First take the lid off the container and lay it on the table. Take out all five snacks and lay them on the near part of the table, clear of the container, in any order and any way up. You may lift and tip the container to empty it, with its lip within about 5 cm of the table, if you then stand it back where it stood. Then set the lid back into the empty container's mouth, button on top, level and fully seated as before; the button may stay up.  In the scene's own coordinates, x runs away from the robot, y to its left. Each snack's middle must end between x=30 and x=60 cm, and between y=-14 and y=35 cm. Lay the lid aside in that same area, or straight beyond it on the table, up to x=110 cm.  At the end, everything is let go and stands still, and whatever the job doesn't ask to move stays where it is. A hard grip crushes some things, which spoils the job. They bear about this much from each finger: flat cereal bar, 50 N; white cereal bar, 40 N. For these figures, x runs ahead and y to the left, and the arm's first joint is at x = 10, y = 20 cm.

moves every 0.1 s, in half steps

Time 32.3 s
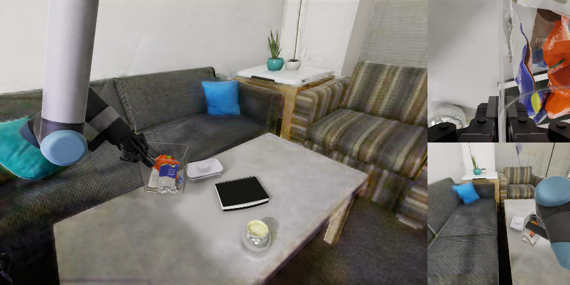C528 R450590387558582499509495599004

R455454358507510558496
R441462331511512572496
R428474313512514585496
R417482305514516593496
R412502318517514595496
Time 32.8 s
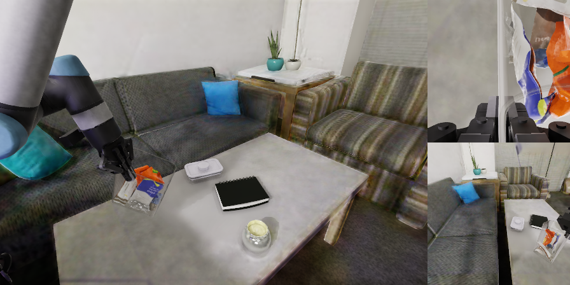C528 R442586361524597500517496598004

R408520333518512597496
R405540354519510595496
R403556370521510594496
R420566396521508589496
R439572416522506587496
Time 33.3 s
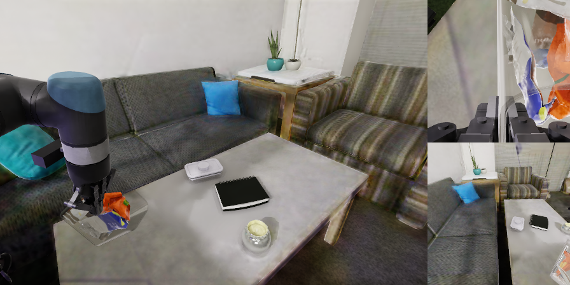C528 R429592339475597508524498597004

R472574443520504581496
R499576463521502579496
R516576477519502575496
R525576487518502573496
R526564490516502568496
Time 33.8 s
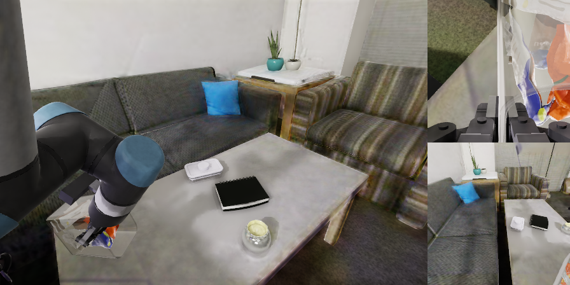C528 R429604333440578517526499597004

R525554493514502560496
R523540494513500553496
R522532494512500550496
R510524498511500543496
R496518500510500542496
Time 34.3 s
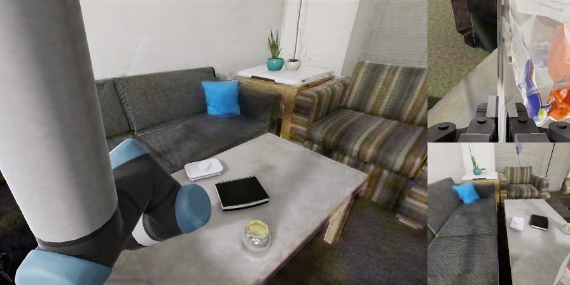C528 R433610332421558521526500597004

R477512504509500540496
R464508508509500538496
R452504511508502536496
R444502512508502536496
R436502514509502533496
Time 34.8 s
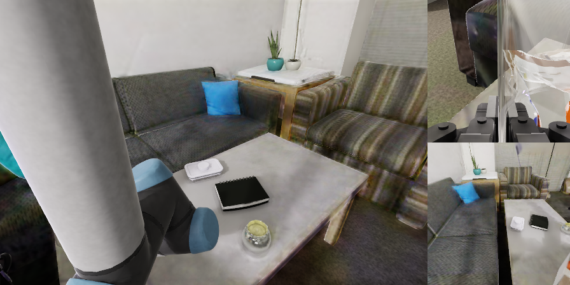C528 R429611333412541523526502597004

R430500515509500533496
R430492515508500532496
R430484515507500530496
R438458513506500522496
R446434512505500515496
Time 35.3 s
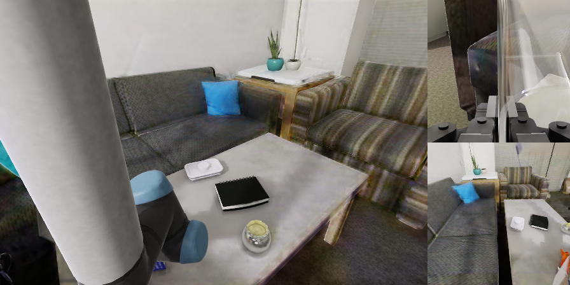C528 R420609335407527524525502597004

R452420511500500500496
R458410510498500486496
R458404510492502464496
R458400510489502448496
R455392512485502430496
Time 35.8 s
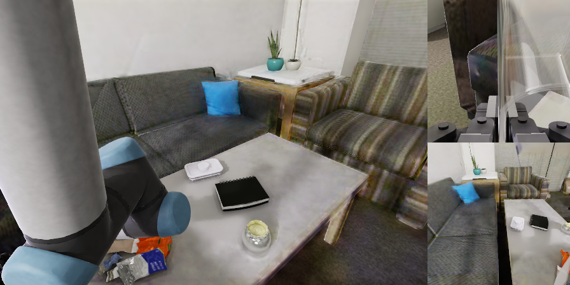C528 R414596336411538523526502597004

R454384514482500418496
R476398535481500410496
R500414553481500405496
R530436574480500404496
R551452591481500401496
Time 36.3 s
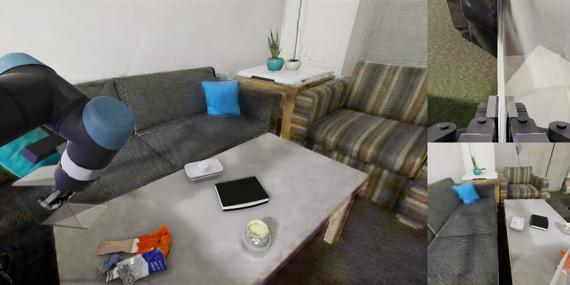C528 R412583341438577517526500597004

R564462602481500401496
R572468610480500399496
R572470610482500403496
R571472608483500405496
R559476596486500416496
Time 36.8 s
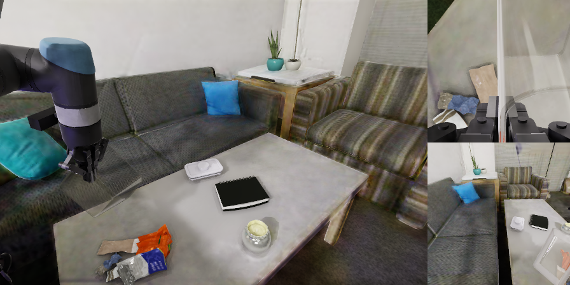C528 R424578357486599506524497597004

R552480584486500427496
R537484567489500443496
R530490552491500456496
R518496534496500471496
R509500520496500482496
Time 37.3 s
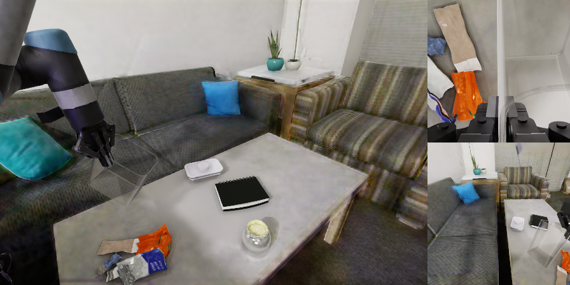C528 R430576367515599501523495597004

R502502510498500492496
R499504503
R498506501
R497506499
R497506499
R497506499
R497506497
R497506497
R497506497
R497506499
R499506498
R499504498
R499504498
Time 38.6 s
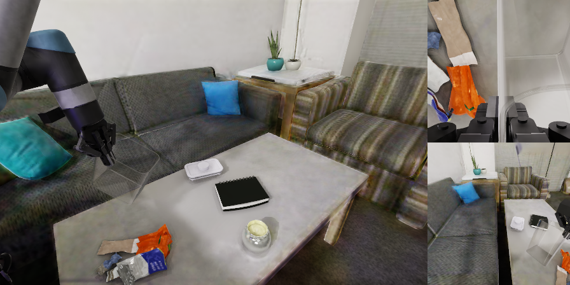C528 R430576368518598501523495597004

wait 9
R509502511498500492496
R519506522498498486496
R539514542496494473496
R553520559495490465496
R578528583493486451496
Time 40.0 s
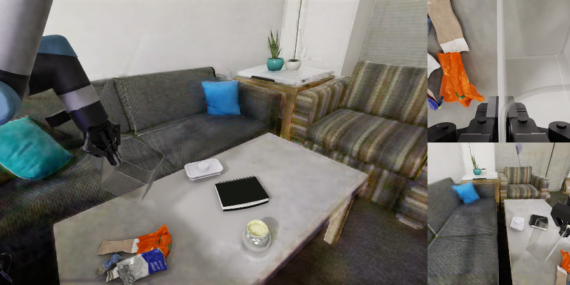C528 R434578371526596499521495598004

R593534603491484438496
R597550607491482432496
R596564608492480429496
R576592589495486445496
R555616567496490462496
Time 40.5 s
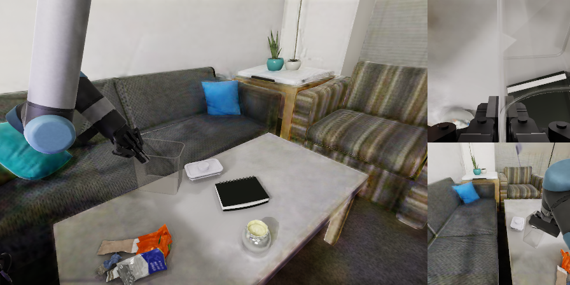C528 R448587386556583499510495599004

R533618544499494478496
R518612525499498489496
R507594515
R502578508
R500562504
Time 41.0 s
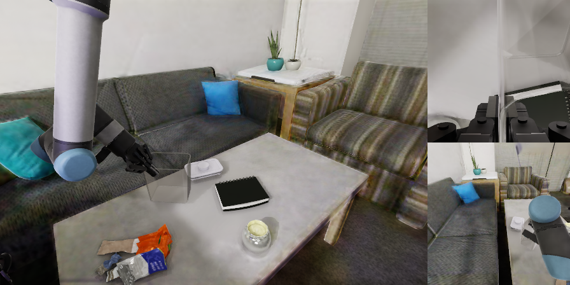C528 R452603390561579499508495600004

R499550503
R498534501
R498520501
R498510501
R498504501
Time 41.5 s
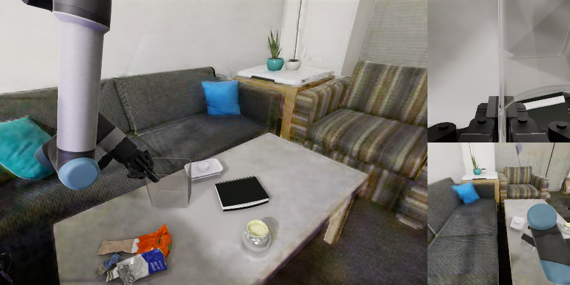C528 R452607390562579499508495600004

hold
hold
hold
R498500501500500500528
R498500501500498500528
R498500501500498500528
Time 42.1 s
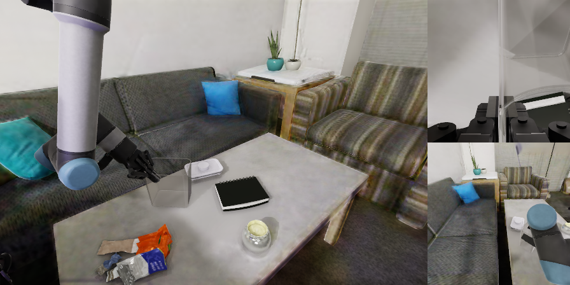C528 R452608390562579499508495600009

R498498501500498500528
R498478501500500500519
R498460501500500500505
R499418503
R502384505
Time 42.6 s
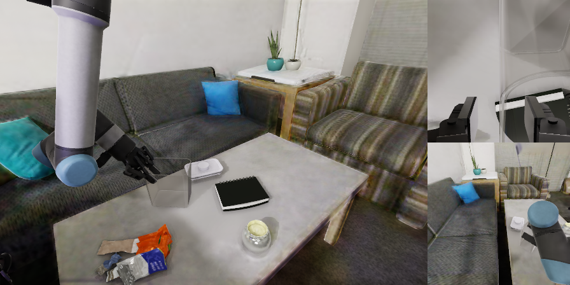C528 R451604390561579499508495600032

R506366517501500513531
R510360526501500526531
R512366536501498550531
R514372544501498570531
R512382545502498581521
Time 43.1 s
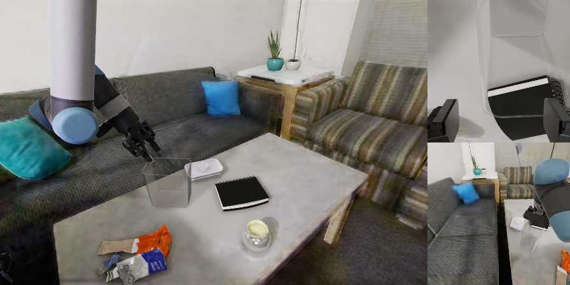C528 R453585394547588499508497600059

R510388546502498585507
R508400541501498579500
R507410534501500570500
R505428526501500555500
R506442522502500543500
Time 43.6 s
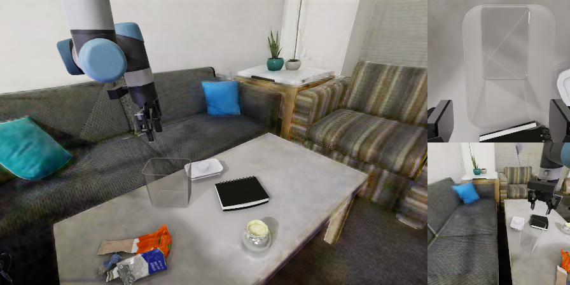C528 R454572400509600499508500600063

R505458515502500528500
R505472511501500517500
R506482508502500508500
R505488506
R506490504
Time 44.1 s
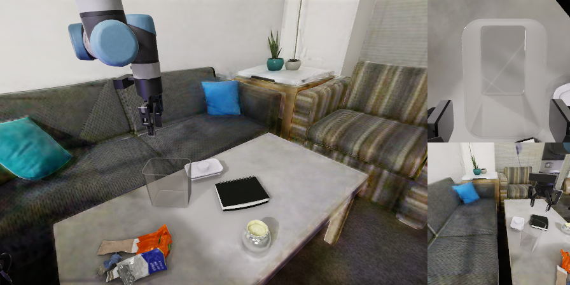C528 R454569401500600499508501600063

R506492504
R506492504
R506492504
R506492504
R506492504
R506492504
R503494503
R503496501
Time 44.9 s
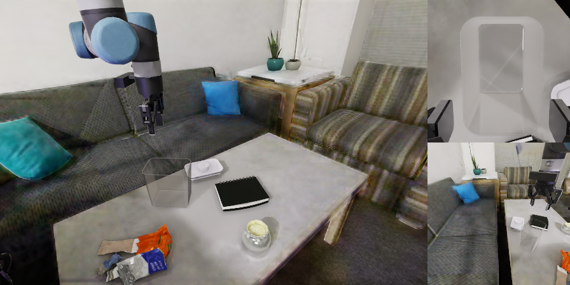C528 R455568402500600500508500600063

hold
hold
hold
hold
R497502499
R497502499
R497502499
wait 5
R509506516500494500500
R523510531500490500500
R549520563500480500500
R572526590500472500500
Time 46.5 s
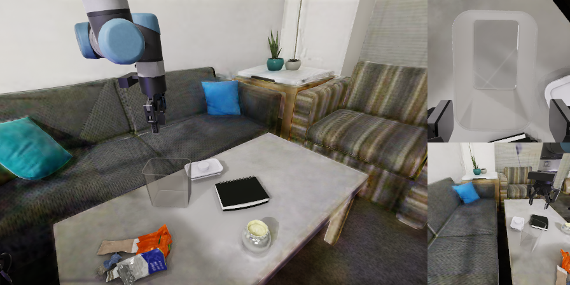C528 R457568405500600500504500600063

R597534621500462500500
R614538644500454500500
R623552655500448500500
R628564659500444500500
R615598645500450500500
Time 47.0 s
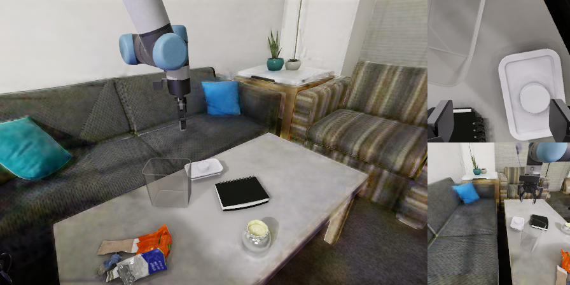C528 R474575425500600500481500598063

R600628628500458500500
R574646594500472500500
R549656563500482500500
R527638536500490500500
R514616520
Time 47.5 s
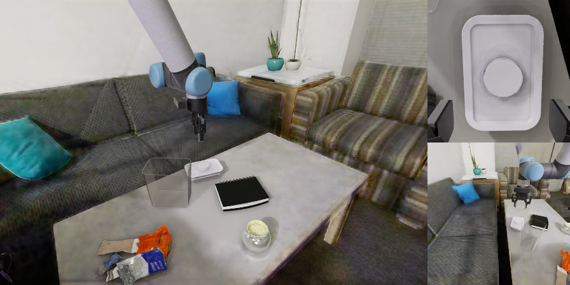C528 R485596439500600500467500594063

R507578510
R502548505
R501526502
R501514502
R501506502
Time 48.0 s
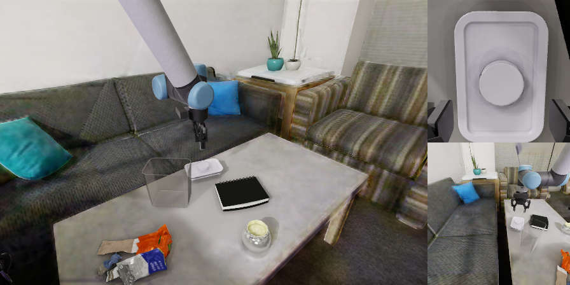C528 R485604440500600500466500594063

hold
hold
hold
R503516503
R505530502
R509556505
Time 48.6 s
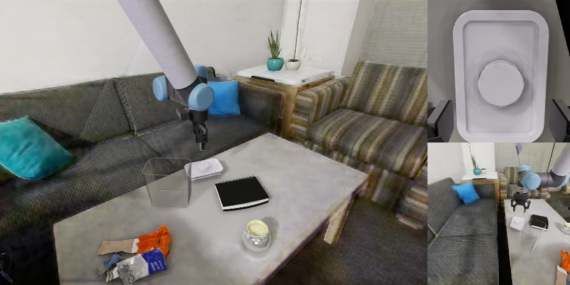C528 R485605440500600500466500594063

R511578506
R514596507
R516606506
R515600504
R512592503
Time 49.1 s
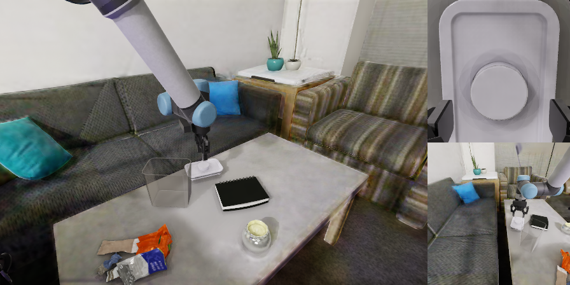C528 R487619441500600500466500594063

R509580500
R506574499
R505560498
R504550498
R503534497
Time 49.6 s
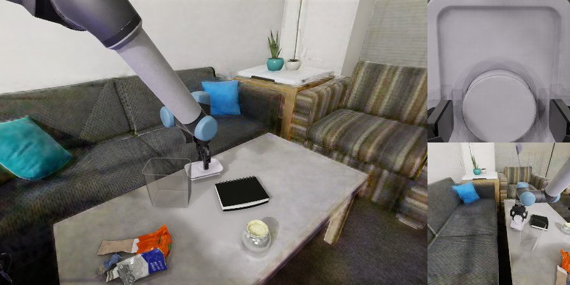C528 R488629441500600500466500594063

R503522497
R503512497500502500460
R503506497500502500460
R504502498500502500460
hold
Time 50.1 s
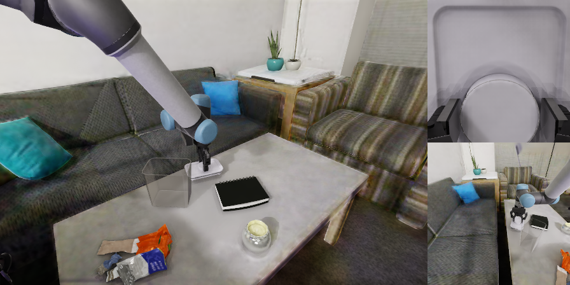C528 R488631441500600500466500594049

R504500498500500500460
R504500498500500500460
R503500497500500500460
R503500497500500500460
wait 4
R502484499
R500468500
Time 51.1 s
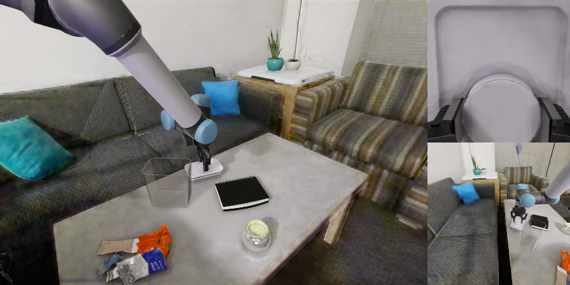C528 R488631441500600500466500594047

R500432500
R502398504
R504358505
R505326506
R504306505
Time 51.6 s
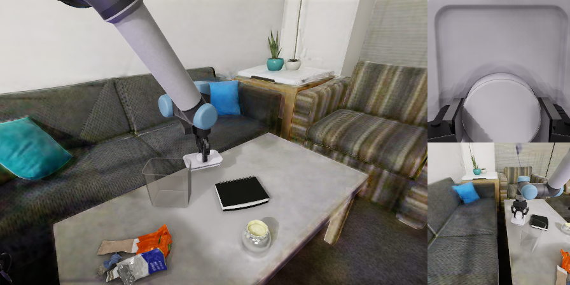C528 R488616440499600500466500594047

R504294505
R492306486500506500490
R478324471500510500490
R450366435501522497490
R427406403501532497490
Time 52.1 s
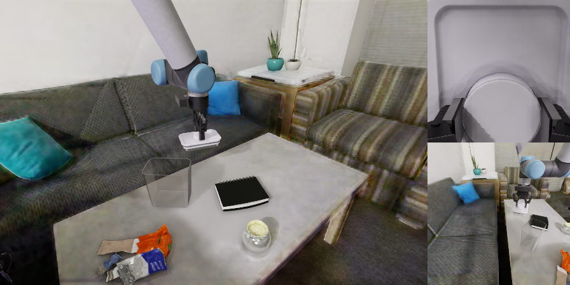C528 R485591436499600499470500595047

R408440375501542497490
R395462357501548497490
R389476348502550499490
R386482347500550500490
R398494364500544500490
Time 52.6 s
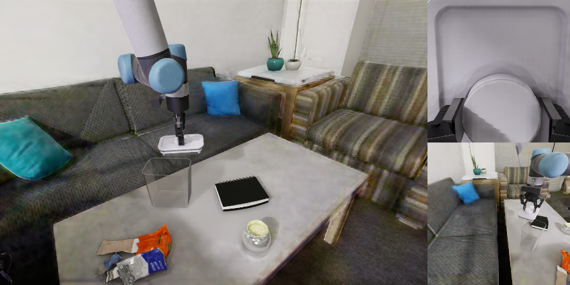C528 R469586415499600500493500600047

R411504382500540500490
R438518416501528497490
R460530446501518497490
R478526471501510497490
R489522485
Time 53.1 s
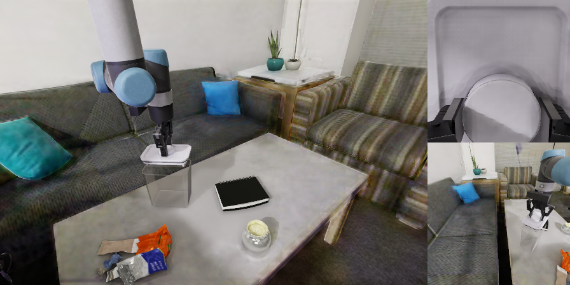C528 R460589403500600500507500600047

R495514494
R498508496
R499504498
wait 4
R499510503
R497518503
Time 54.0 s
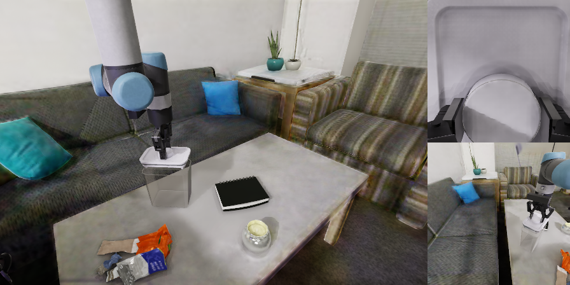C528 R459590402500600500508500600047

R497528503
R497534503
R499538503
R499540503
R499538503
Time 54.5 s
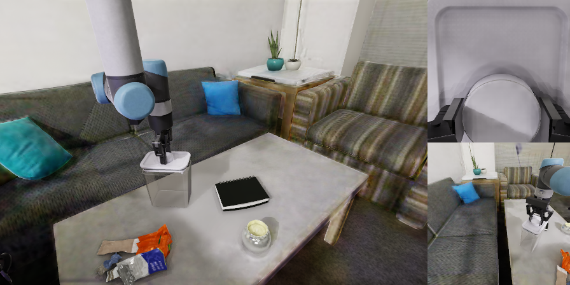C528 R459595402500600500508500600047

R499532503
R499522503
R502514504
R502508504
R502504504
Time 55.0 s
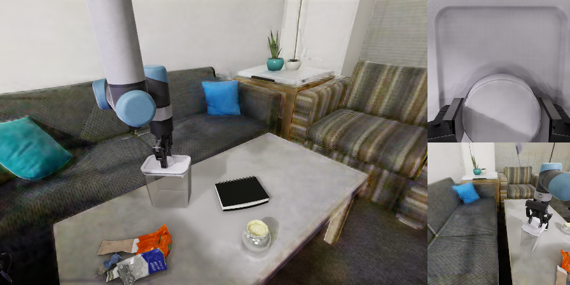C528 R459599402500600500508500600047

hold
hold
hold
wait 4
R497498499501500502517
R499498498501500502517
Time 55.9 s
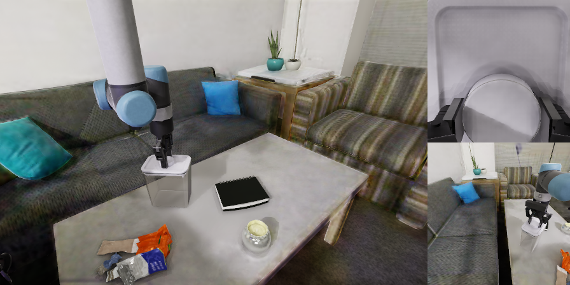C528 R459599402500600500507500600047

R499498498500500500517
R500496500500500500517
R500482500500500500516
R500466500
R502434499
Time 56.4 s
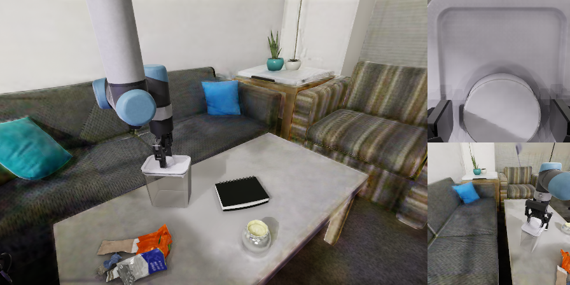C528 R458598402500600500507500600063

R502408499
R502376499
R502354499
R502352499
R502356499
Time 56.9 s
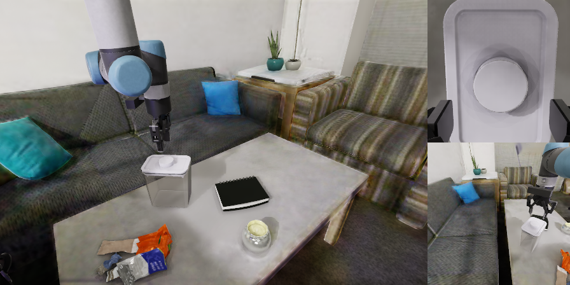C528 R459581402500600500507500600063

R502382499
R502404499
R502434499
R502458499
R500476500
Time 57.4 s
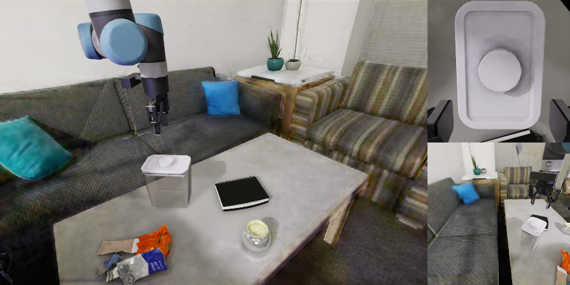C528 R459568402500600500507500600063

R500486500
R500492500
R502496499
hold
hold
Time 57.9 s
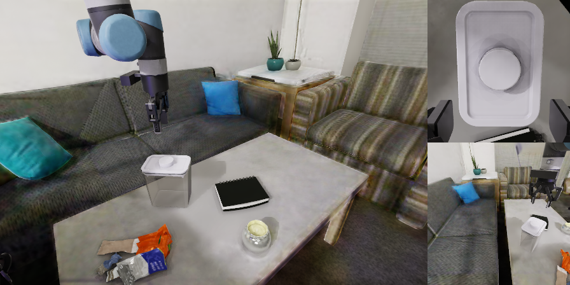C528 R459566402500600500507500600063

hold
hold
hold
hold
hold
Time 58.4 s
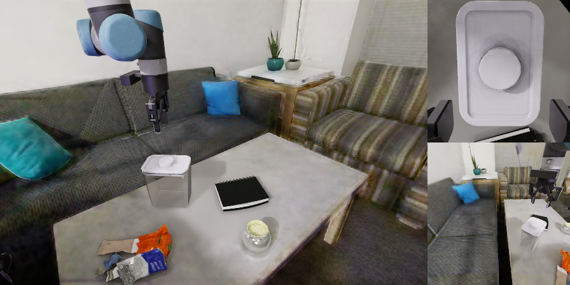C528 R459566402500600500507500600063

hold
hold
hold
hold
hold
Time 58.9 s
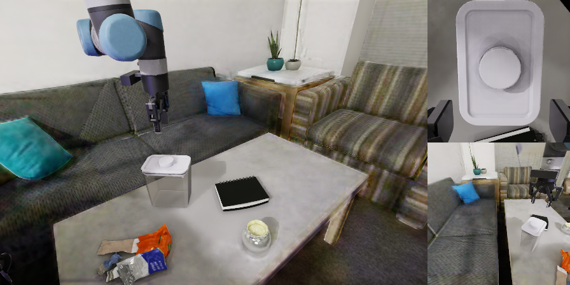C528 R459566402500600500507500600063

done
